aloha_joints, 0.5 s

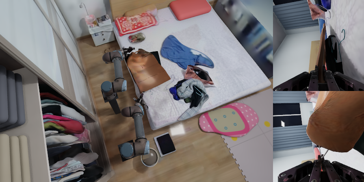R joints 169 -187 -54 30 17 -51, -522 -961 178, -99 -7 -15, 16 -12 -98, 3. L joints 167 -203 -52 81 60 -85, -421 -307 103, -68 -73 8, 3 -14 -99, 14. Camera -74 370 1977, -13 -36 -93, -94 34 0
[2.915, -3.549, -0.914, 1.410, 1.042, -1.483, 0.16, 2.947, -3.270, -0.944, 0.516, 0.301, -0.896, 0.03]

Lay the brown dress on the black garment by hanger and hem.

[2.916, -3.531, -0.956, 1.351, 1.041, -1.536, 0.00, 2.948, -3.541, -0.556, 0.361, 0.276, -0.977, 0.00]
